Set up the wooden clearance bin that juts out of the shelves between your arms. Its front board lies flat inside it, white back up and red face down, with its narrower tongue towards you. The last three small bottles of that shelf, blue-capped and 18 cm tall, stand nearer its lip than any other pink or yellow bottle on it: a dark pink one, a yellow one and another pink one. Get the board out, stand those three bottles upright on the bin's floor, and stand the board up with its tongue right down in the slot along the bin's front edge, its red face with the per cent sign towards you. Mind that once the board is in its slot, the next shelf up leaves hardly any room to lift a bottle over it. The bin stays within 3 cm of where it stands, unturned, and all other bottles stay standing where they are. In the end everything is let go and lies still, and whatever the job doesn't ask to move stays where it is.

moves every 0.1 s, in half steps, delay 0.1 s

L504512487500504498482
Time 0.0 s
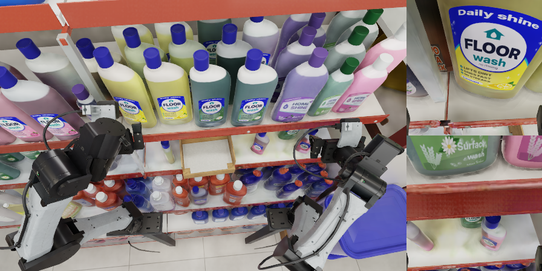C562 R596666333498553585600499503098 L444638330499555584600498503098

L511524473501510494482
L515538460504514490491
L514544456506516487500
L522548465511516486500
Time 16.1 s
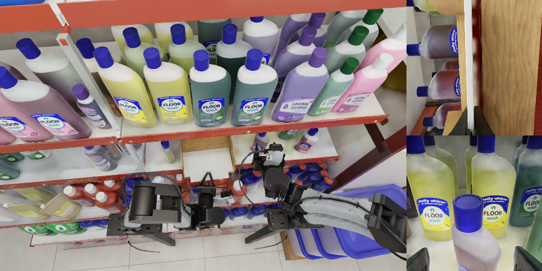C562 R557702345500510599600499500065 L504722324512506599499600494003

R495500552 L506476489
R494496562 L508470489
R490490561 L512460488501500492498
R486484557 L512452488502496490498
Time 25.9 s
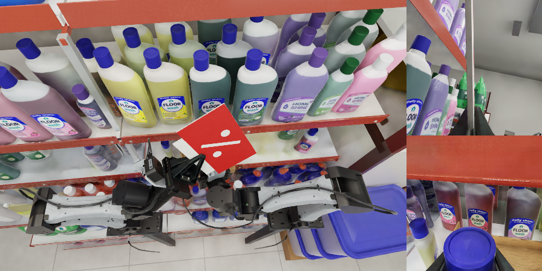C562 R498679328466510593594503534030 L500621299568437536524473407003

R491522551502500486490
R491522543502498488490
R491520539502498490490
R495520544500500490490
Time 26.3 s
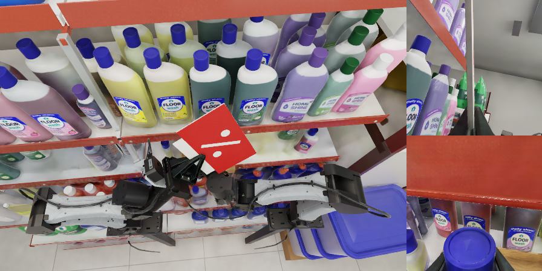C562 R497680335466510593594501534030 L500621299568437536524473407003

R496520536500500490490
R497518532499500494490
R495516528
R497518530
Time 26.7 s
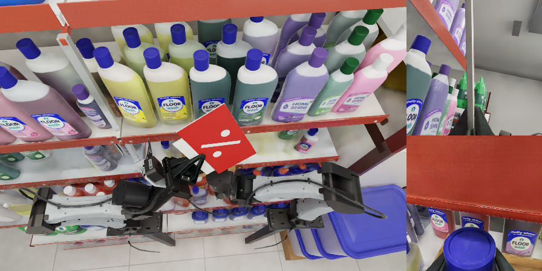C562 R497682339465512593594500535030 L500621299568437536524473407003

R497518528
R500520524501502494490
R501524520501502494490
R501522516501502494490
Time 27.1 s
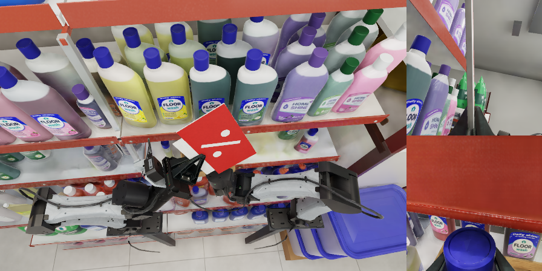C562 R496682341465511593594501535030 L500621299568437536524473407003

R504524515499502492490
R506524513499502492490
R506522513499504492490
R508522514499504492490
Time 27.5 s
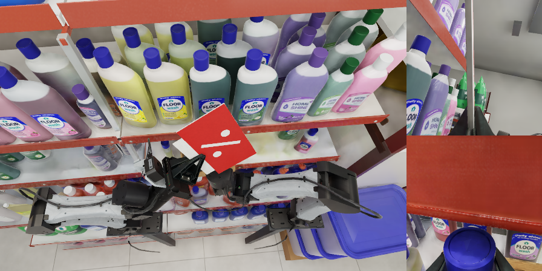C562 R496682341464511593593501536030 L500621299568437536524473407003

R508522515499504492490
R506520511499504492490
R505516507501502494490
R504510501
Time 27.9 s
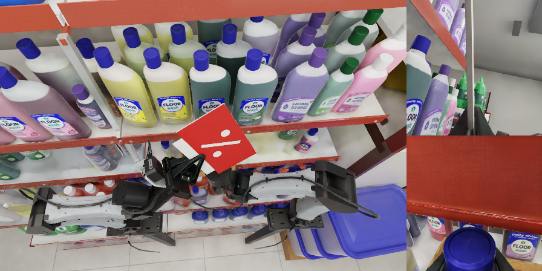C562 R496684342466512593594498534030 L500621299568437536524473407003

R504508501
R504510501
R504508501
R502504500
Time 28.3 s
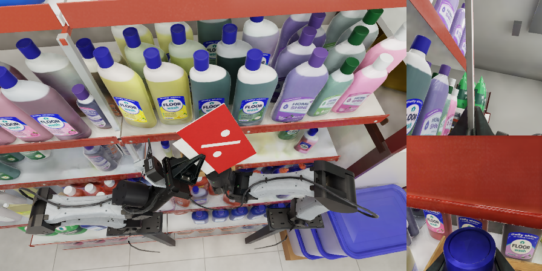C562 R496685342466512593594497534030 L500621299568437536524473407003

hold
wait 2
R502500500500500500517
R500500500500500500517
R500500500500500500514
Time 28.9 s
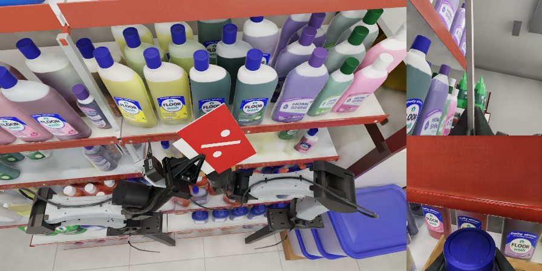C562 R496684343466511593594498534045 L500621299568437536524473407003

hold
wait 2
R506498487
R510494475
R518484454
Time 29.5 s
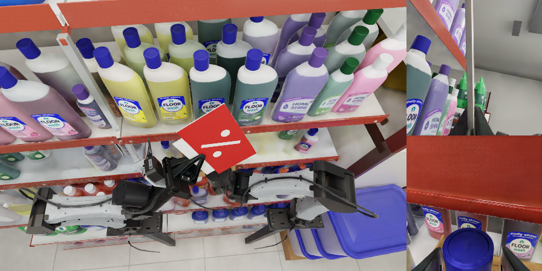C562 R497685342467512594594496534045 L500621299568437536524473407003

R523476437
R548478445499498506500
R573484464499498508500
R570490480499500508500
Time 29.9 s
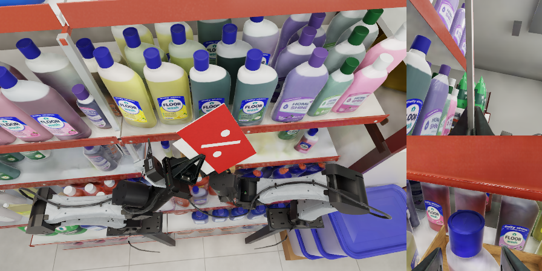C562 R504683335466513593593494535045 L500621299568437536524473407003

R568494491499498508500
R571504500
R580510508498494502500
R554506507498494502500
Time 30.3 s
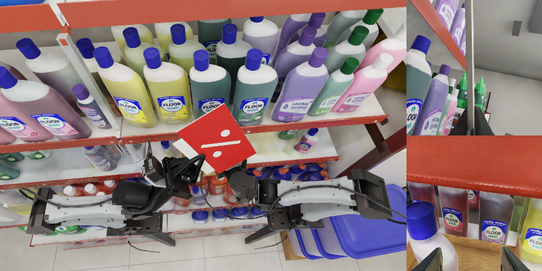C562 R517682335466512593594497534045 L500621299568437536524473407003

R549508508498492502520
R553514513498490498519
R570516518498490498510
R543510509500488500500
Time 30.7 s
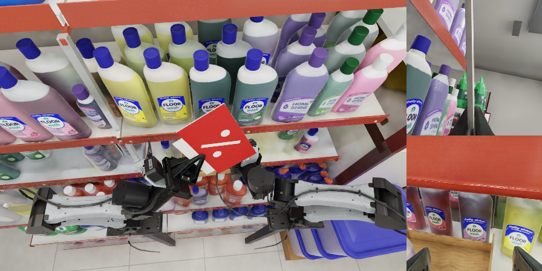C562 R529683339467512594594498533064 L500621299568437536524473407003

R539514507500486500500
R545522510499486496500
R563522513501488496500
R535512506500486498500
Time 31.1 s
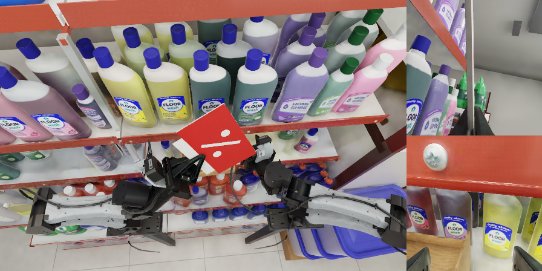C562 R542684342468511594595499532064 L500621299568437536524473407003

R532516503500484498500
R540522505500486498500
R554528507500488498500
R552520505502486500500
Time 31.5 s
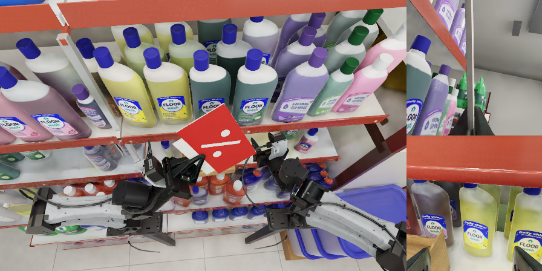C562 R554685345471509595596499530064 L500621299568437536524473407003

R548524504500484498500
R527522498500480498500
R523522494500478498500
R531526495498480498500
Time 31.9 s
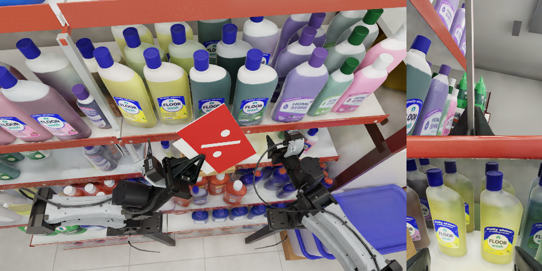C562 R566688347474509596596499526064 L500621299568437536524473407003

R515520492498480500500
R512520492498478500500
R522522492500480500500
R544528491498484500500
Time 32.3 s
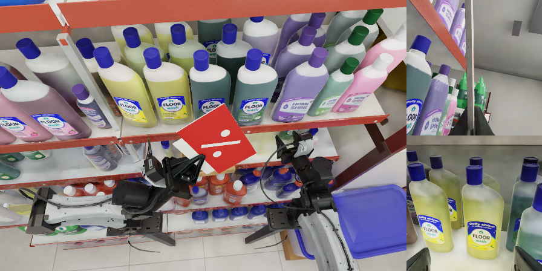C562 R577691348477510597597499523064 L500621299568437536524473407003

R542524489500480500500
R512518490500476500500
R508526487498474502500
R523526486498478502500
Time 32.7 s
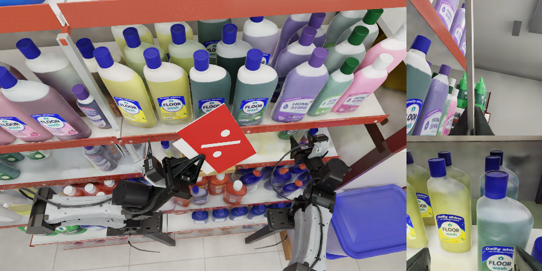C562 R588693348479508597598498522064 L500621299568437536524473407003

R533526485495484503500
R527530484497480504500
R525524484502480502500
R525528486499482504500
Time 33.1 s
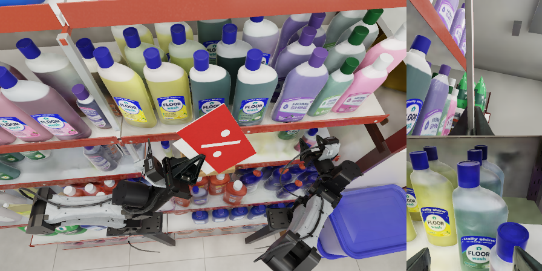C562 R600696347481509598598499519064 L500621299568437536524473407003

R508524487499482504500
R502518490502484502500
R503512492504486501500
R505516495502490502500
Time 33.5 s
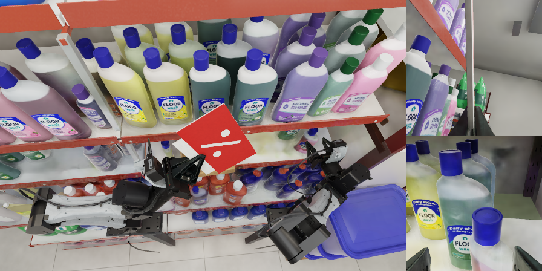C562 R605699346478508597598499522064 L500621299568437536524473407003

R503516496499490504500
R499512496500492502500
R500508498502492500500
R502504500504492501500
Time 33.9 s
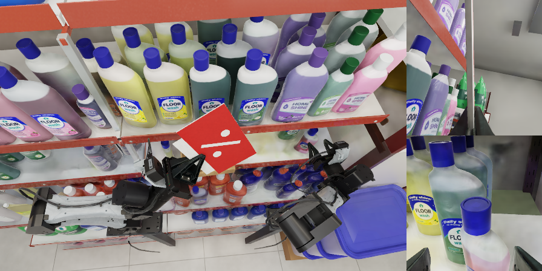C562 R608701346478509597597501522064 L500621299568437536524473407003

R502506502502492502500
R500508500499492504500
R498502500502494502500
R496496499502494500500
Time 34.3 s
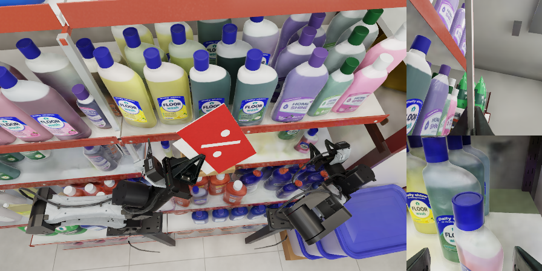C562 R609703346477508597597501523064 L500621299568437536524473407003

R492496499502494502500
R492496499502494502500
R492496499502494502500
R492498499499494504500
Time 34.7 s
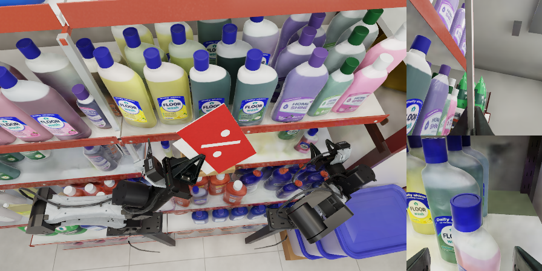C562 R609703346477508597597500523064 L500621299568437536524473407003

R492498499499494504500
R496496499
R498494500
R500494502
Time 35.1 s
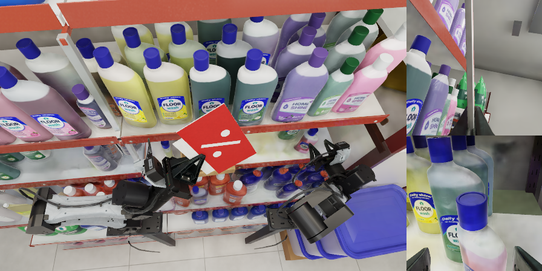C562 R608703346474508596597502526064 L500621299568437536524473407003

R502494502
R502496502
R502496502
hold
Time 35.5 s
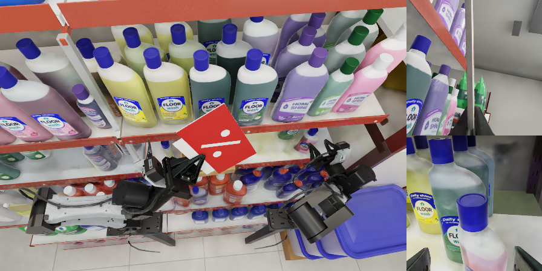C562 R608703346474508596597502526064 L500621299568437536524473407003

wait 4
R497496518
R492494533
R489498551
R495506556497508506500
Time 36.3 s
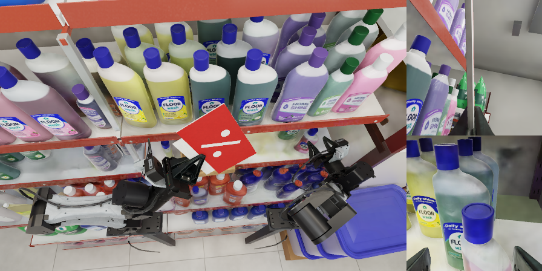C562 R606701350470507595595498530064 L500621299568437536524473407003

R503508541495510505500
R508510536495512505500
R506506536497510504500
R505508531497508504500
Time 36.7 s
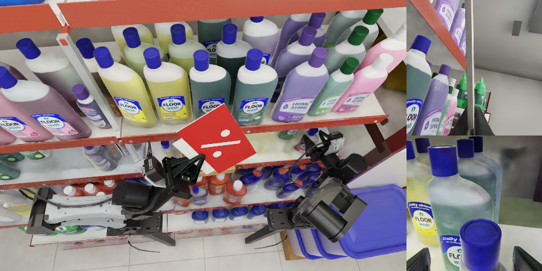C562 R604702356471507595596500529064 L500621299568437536524473407003

R506508525497508504500
R504506523498508502500
R503504519498506502500
R504504515
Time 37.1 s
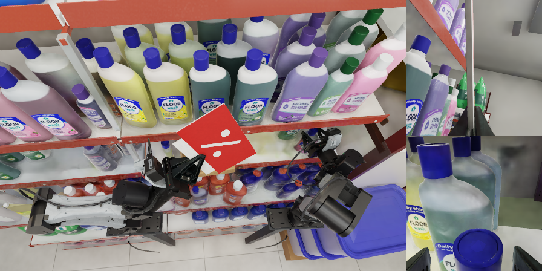C562 R604702359472508596596501528064 L500621299568437536524473407003

R507504509500506500480
R505504507500504500480
R503504505500504502489
R501504504
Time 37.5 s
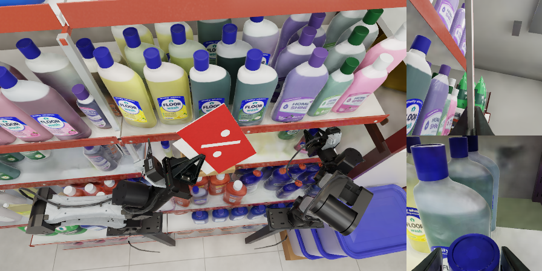C562 R604702360473508596596501527045 L500621299568437536524473407003

R501504504
R502506502
R500504500498502500460
R500502500500500500460
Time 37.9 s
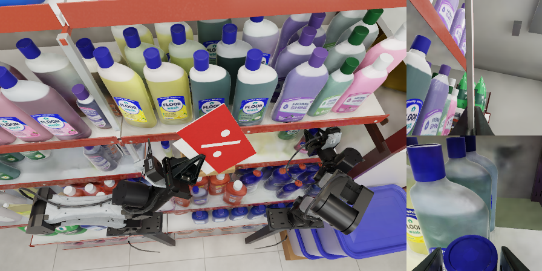C562 R605702361475508596597501525030 L500621299568437536524473407003

R498502500500500500470
R498502500500500500470
R498502500500500500470
R499498496
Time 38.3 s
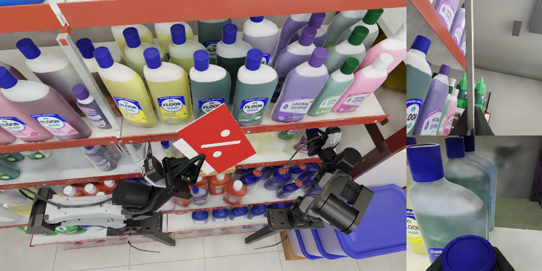C562 R605702361475508596597501525030 L500621299568437536524473407003

R497494491
R498490487
R501484484
R500486486
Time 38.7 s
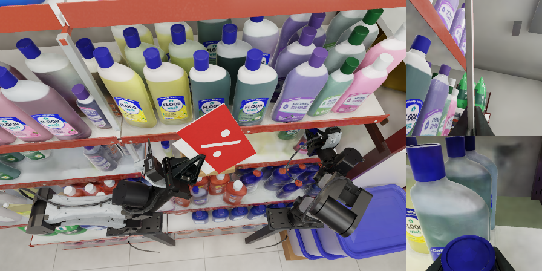C562 R604702360475509596597503525030 L500621299568437536524473407003

R502486490
R501488492
R501490492
R501490492
R501490492
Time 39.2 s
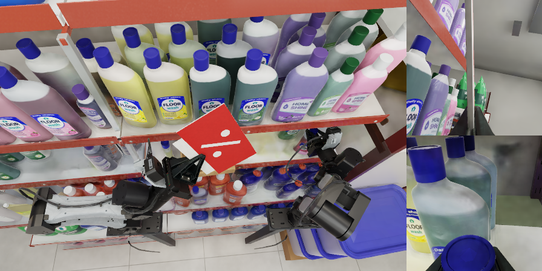C562 R605701359476509597597503524030 L500621299568437536524473407003

R497492493
R497496495
hold
hold
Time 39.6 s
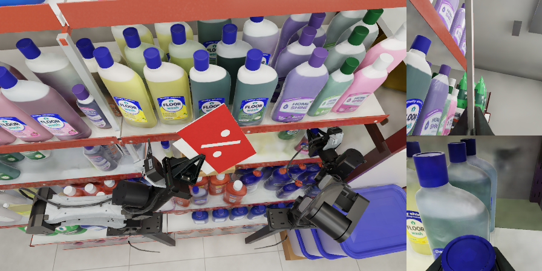C562 R605700359475508596597502525030 L500621299568437536524473407003

hold
hold
R488496488502500498490
R476488476504498499490
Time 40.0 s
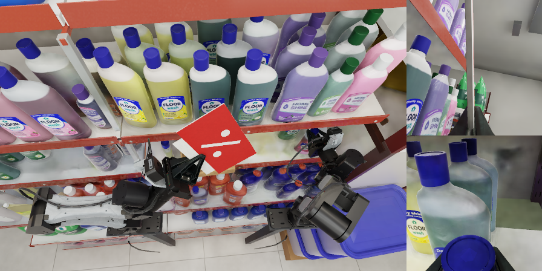C562 R604700358475508596597502525030 L500621299568437536524473407003

R464478472506498499490
R462470473506498499490
R455468480506498501490
R448466485
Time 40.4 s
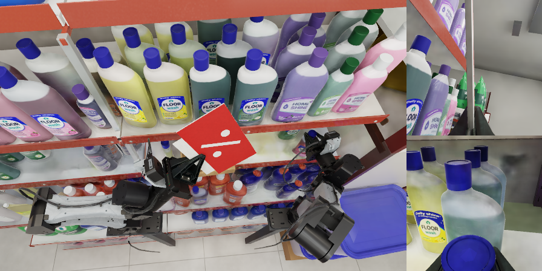C562 R598696353473505596596498527030 L500621299568437536524473407003

R437468491501498504490
R434468495
R461474502502508502490
R467470503502512502490
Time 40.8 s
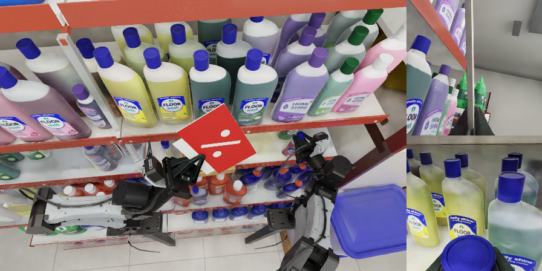C562 R584693350466505594594498535030 L500621299568437536524473407003

R459470501498514502490
R469464503502512502490
R473446502508516499490
R468442499506520501490
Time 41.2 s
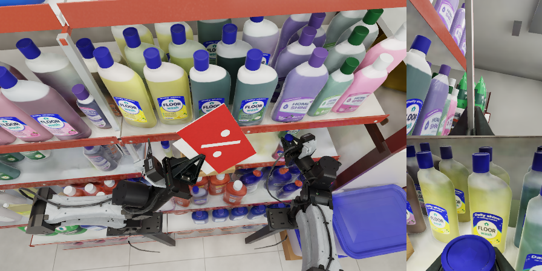C562 R575694349465510593594500535030 L500621299568437536524473407003

R451440490506516501490
R457436489508520503490
R469436489508526503490
R474440485507528505490
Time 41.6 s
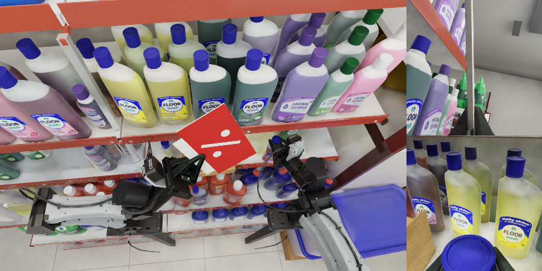C562 R560692344458512590591498542030 L500621299568437536524473407003

R475442482507530505490
R475444480505530507490
R476446476503530507490
R476440474504532511490
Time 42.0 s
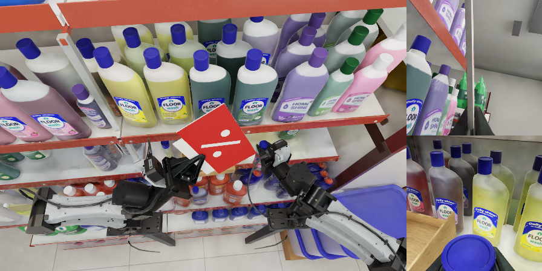C562 R548689337458514590590494543030 L500621299568437536524473407003

R489442482506532513490
R487448482506532513490
R478452474504530513490
R463452467504524513490
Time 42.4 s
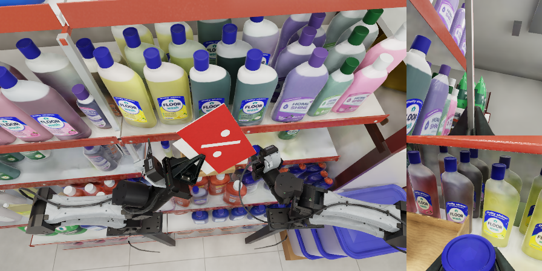C562 R539686331462513591592493540030 L500621299568437536524473407003

R459452469504526515490
R454454472506526515490
R461458479505524517490
R454464486505522517490
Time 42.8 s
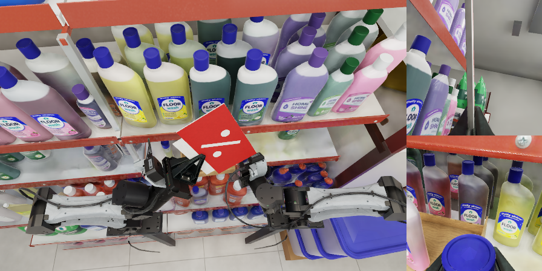C562 R528685326465512593593491536030 L500621299568437536524473407003

R445466491505522517490
R451468492504518513490
R462474510504516511490
R471472528504514513490
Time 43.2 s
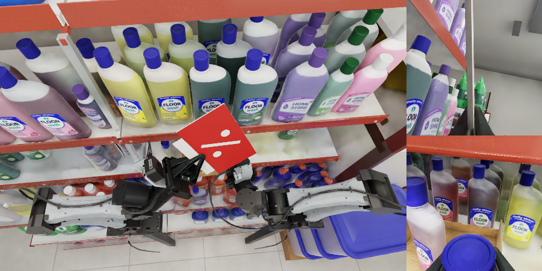C562 R519684325470510595595494531030 L500621299568437536524473407003

R478476547503512509490
R486482560502508500490
R485484562
R482486558
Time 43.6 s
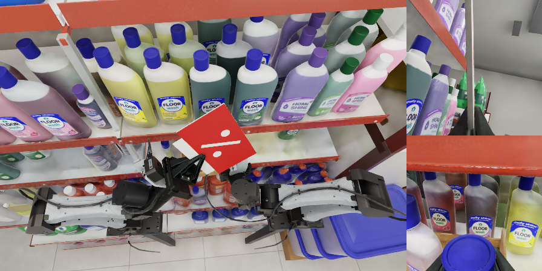C562 R518683334475509596597497525030 L500621299568437536524473407003

R479486539
R482486535
R484484534
R486484534
